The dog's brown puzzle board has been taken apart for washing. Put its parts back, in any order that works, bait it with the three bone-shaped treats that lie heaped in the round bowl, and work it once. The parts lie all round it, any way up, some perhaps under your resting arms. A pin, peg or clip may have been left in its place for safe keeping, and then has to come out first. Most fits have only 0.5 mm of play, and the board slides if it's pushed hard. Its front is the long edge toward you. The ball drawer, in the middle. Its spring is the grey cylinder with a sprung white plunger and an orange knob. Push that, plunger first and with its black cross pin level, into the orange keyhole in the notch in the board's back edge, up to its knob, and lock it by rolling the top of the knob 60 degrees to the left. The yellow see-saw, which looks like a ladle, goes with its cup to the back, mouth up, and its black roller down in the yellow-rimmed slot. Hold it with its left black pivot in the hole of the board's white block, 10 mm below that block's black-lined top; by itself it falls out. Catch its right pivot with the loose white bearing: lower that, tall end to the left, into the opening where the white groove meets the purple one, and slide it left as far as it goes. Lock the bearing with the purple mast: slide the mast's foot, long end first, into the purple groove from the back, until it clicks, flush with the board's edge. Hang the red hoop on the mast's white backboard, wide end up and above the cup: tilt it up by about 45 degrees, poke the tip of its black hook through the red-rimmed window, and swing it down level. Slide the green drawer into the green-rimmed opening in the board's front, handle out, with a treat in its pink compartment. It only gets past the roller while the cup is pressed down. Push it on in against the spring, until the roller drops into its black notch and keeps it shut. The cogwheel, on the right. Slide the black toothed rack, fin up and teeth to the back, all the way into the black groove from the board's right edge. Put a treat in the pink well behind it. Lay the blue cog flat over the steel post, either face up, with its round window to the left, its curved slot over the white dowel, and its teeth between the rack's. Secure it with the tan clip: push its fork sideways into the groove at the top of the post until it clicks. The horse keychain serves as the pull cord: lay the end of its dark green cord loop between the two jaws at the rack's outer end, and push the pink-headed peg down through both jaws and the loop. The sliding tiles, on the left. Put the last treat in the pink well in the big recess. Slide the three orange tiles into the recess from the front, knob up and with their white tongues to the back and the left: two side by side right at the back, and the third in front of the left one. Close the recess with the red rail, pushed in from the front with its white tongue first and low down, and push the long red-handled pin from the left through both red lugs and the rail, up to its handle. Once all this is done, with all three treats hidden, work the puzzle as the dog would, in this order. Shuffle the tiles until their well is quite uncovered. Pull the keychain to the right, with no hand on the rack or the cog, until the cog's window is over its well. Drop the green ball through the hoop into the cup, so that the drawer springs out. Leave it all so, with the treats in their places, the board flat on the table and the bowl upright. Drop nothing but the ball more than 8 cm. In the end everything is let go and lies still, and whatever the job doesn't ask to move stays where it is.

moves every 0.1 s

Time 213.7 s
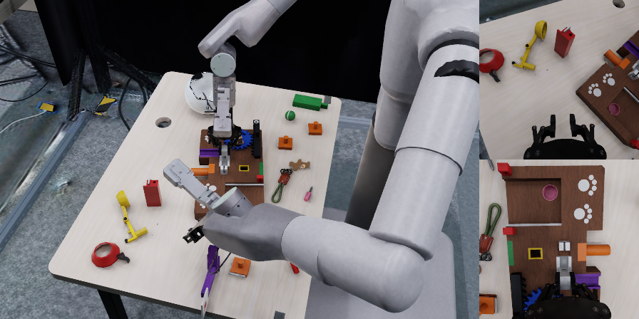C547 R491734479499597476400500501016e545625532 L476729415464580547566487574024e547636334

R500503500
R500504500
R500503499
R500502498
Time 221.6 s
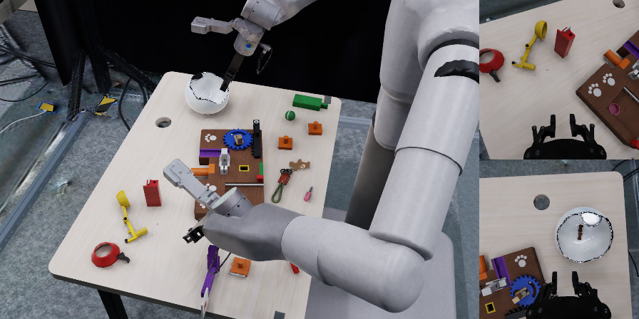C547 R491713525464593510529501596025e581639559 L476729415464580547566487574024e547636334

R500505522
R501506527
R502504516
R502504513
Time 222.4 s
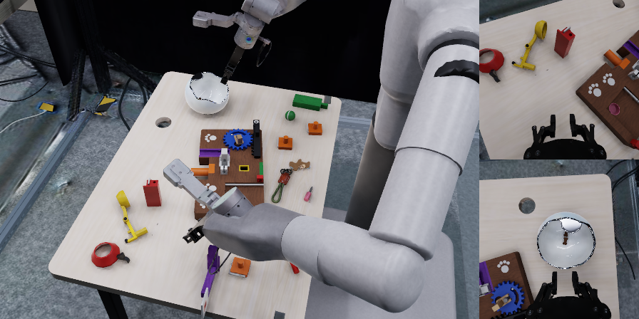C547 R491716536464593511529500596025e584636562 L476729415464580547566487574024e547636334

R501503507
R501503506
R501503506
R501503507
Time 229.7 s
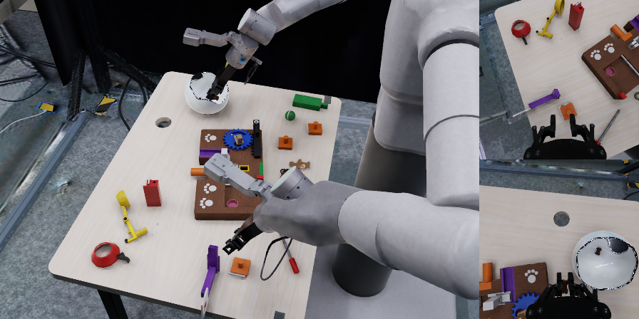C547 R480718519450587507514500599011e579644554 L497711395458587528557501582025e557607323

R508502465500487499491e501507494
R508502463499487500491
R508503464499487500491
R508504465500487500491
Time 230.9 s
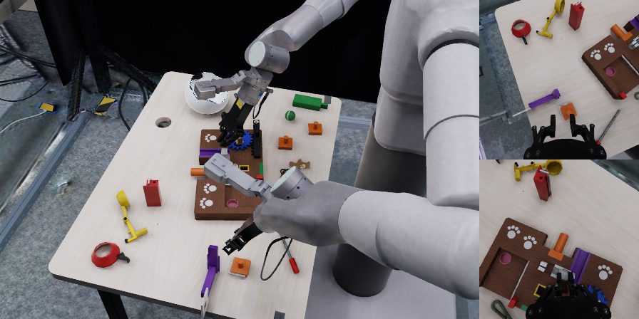C547 R489725476456587478458501591011e572649545 L497711395458587528556501583025e557606323

R505508467501487501491
R506509465500487501491
R506509466500487500491e489505484
R506510466500487500491e489505483
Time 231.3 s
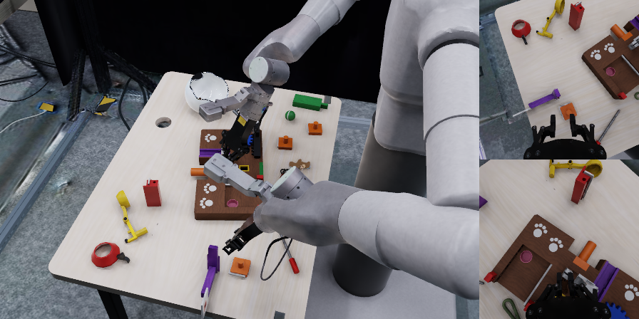C547 R492728464459587472443500582011e568649541 L497711395458587528556501583025e557606323

R507511465500488500491
R507511468500488500491
R502505479500492500491
R501504484501494501491
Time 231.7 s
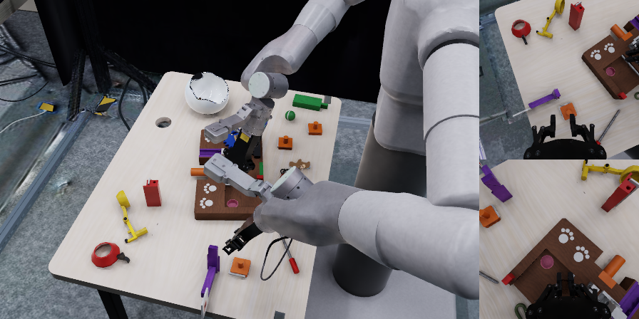C547 R495732452465587465431501573011e563650535 L497711395458587528556501583025e557606323

R501505484500494501491
R503505483500494500491
R501504488501495500491
R500502490500496500491
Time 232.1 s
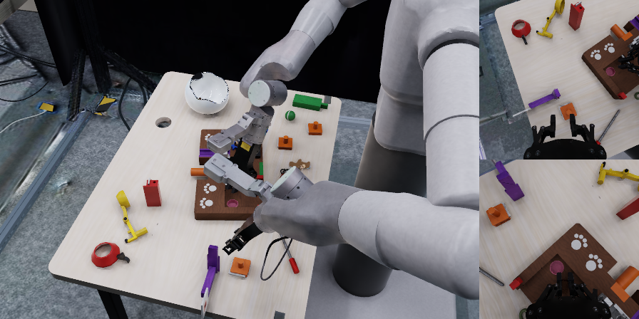C547 R496735446468587463426501567011e560650531 L497711395458587528556501583025e557606323

R500502492500497501491
R499501494
R500501494500498500491
R500501495
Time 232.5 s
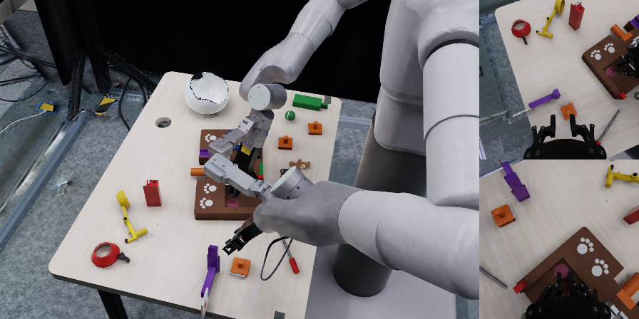C547 R496735444468587462424501565011e559650529 L497711395458587528556501583025e557606323

R500501496500498500491
R500501495500497501491
R499501496
R499500498
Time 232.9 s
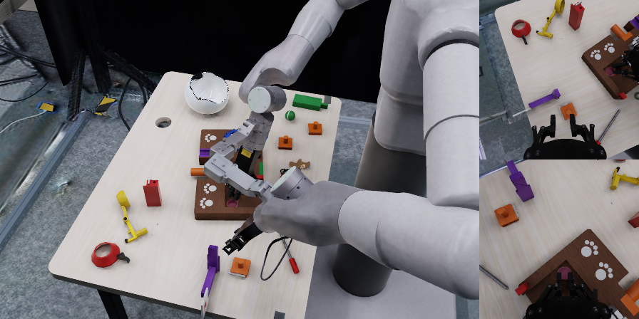C547 R497736442469587461422501563011e558650528 L497711395458587528556501583025e557606323

hold
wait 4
R499504500
R499507500
R501509501
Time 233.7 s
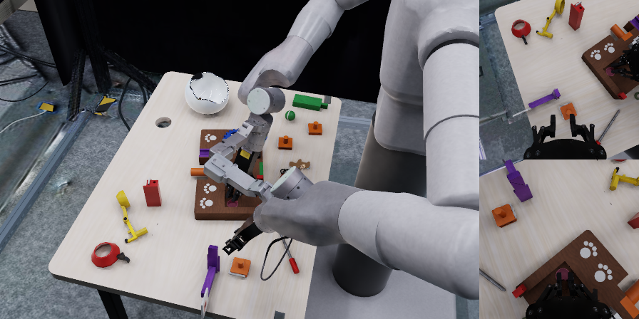C547 R496737442468586461422500562011e558650528 L497711395458587528556501583025e557606323

R502507500
R502507500
R501506499
R502507500
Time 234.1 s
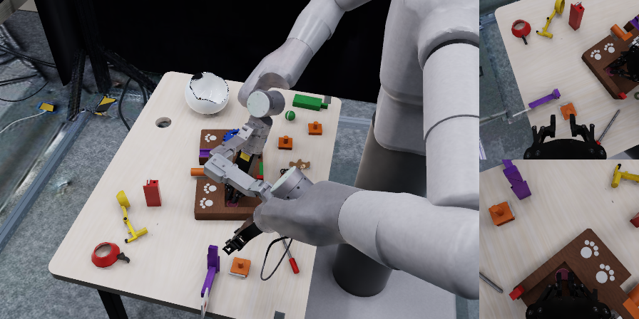C547 R496740442468586461422500562011e558650527 L497711395458587528556501583025e557606323

R502505499
R502505500
R502505499
R503505500
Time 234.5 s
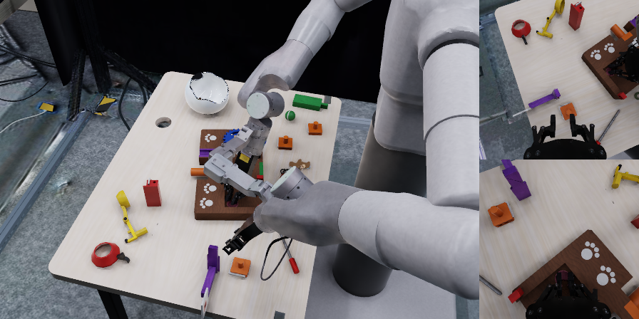C547 R495740441468586460422500562011e558650526 L497711395458587528556501583025e557606323

R504505501
R504505502
R504505502
R504505502
R504505502
R504505502
R504505502
R504505502
R504505502
R504505502
R504505502
R504505502
R504505502501500499514
R504505502501500499505
R504505502
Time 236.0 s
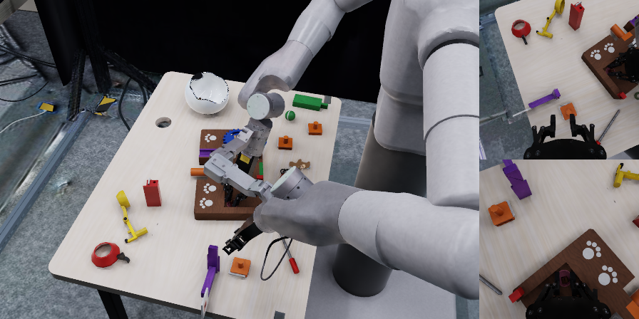C547 R496741441469586461422500562017e558651526 L497711395458587528556501583025e557606323

R502503502
R502502501
hold
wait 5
R500485501 L500501508497507499500
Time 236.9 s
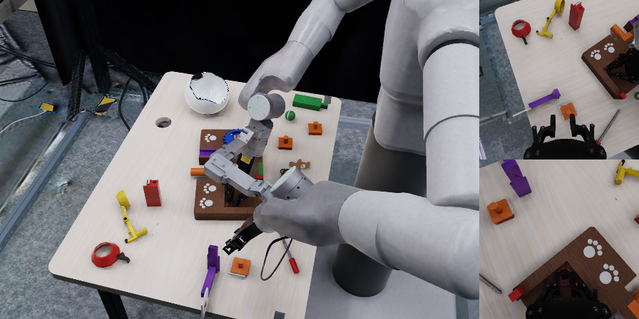C547 R497741442469587461422500562016e559651526 L498712395460587527558501581025e557607323

R501470502 L500503515494514498500
R497474501 L496500514497510500500
R501482514499504501500 L495500512498507500500
R508485527500507500500 L497502512496509499500
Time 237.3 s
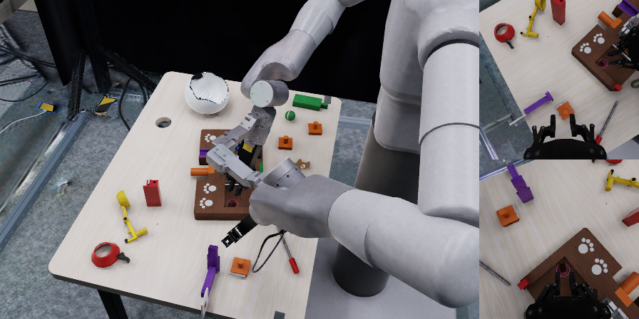C547 R498732445467587462424500565016e560649532 L498713400466590527570505572025e555613324

R512484533500508499500 L496502515496510499500
R508490521499505499500 L496500510498506500500
R508491521499505500500e519503518 L497500510498506500500
R510489527500506500500e524503521 L498502511496509500500
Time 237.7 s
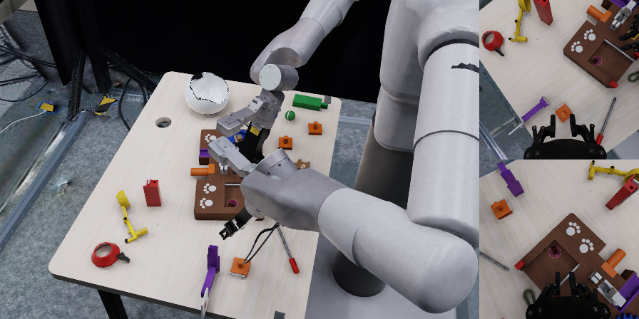C547 R501727455465587465429500571016e567649541 L498714404470592526577507563025e553619325

R513488534500508499500 L497502515496511500500
R510492524500505499500 L497501511497507500500
R510493524500505500500 L498502510497506499500
R511490528500507500500 L498503511496509499500
